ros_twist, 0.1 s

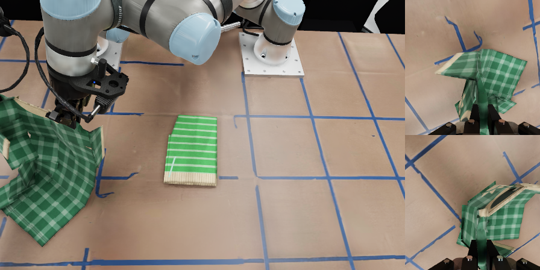R 471 -423 293, 21 1 -98, 59 79 13, 12. L 530 -237 290, 10 -29 -95, 92 -32 20, 11. Camera 860 6 810, -50 7 -86, 3 100 7

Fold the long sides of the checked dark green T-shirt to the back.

right_twist: {linear: {x: 0.045, y: 0.011, z: 0.036}, angular: {x: 0.06, y: -0.06, z: -0.26}}
right_gripper: {position: 0.000}
left_twist: {linear: {x: 0.033, y: 0.026, z: 0.040}, angular: {x: -0.03, y: -0.09, z: 0.12}}
left_gripper: {position: 0.000}
